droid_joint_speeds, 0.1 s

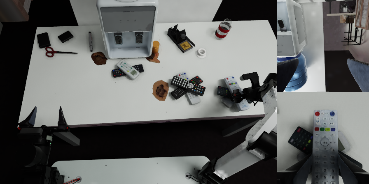R joints -39 109 74 -37 -19 -47, 359 -515 54, 44 8 -89, 20 -98 2, 49. L joints 2 4 4 1 0 3, 245 305 203, 100 -1 0, 1 100 4, 88. Camera -3 -4 893, 41 -4 -91, -3 -100 3

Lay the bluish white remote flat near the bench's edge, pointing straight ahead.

[0.00, 0.01, 0.08, -0.10, 0.01, -0.02, 0.92, 0.00, 0.00, 0.00, 0.00, 0.00, 0.00, 0.00]
